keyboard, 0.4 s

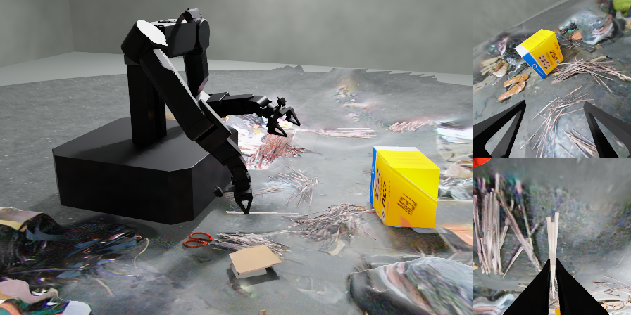R 36 819 1668, 16 99 -2, 2 1 100, 9. L 228 598 1981, 74 50 -46, -64 29 -71, 93. Camera 893, 0 34 94, 100 0 0

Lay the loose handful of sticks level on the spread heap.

R> d10 r29 w16 q9 x9 L> a5 f14 s12 i5 e10 j6 x9
